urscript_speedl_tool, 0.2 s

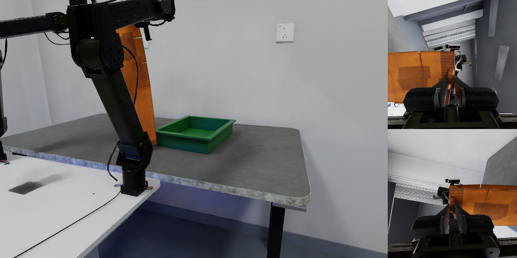R -225 -173 858, -79 -3 61, 12 97 20, 12. L -275 -168 876, 89 -1 -45, -11 -97 -20, 13. Camera 331, 0 26 97, 100 0 0

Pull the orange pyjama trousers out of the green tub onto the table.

speedl(in_tool([0.000, 0.000, 0.000, 0.00, 0.00, 0.00]), a=5) # right
rq_move(255) # right
speedl(in_tool([0.000, 0.000, 0.000, 0.00, 0.00, 0.00]), a=5) # left
rq_move(255) # left
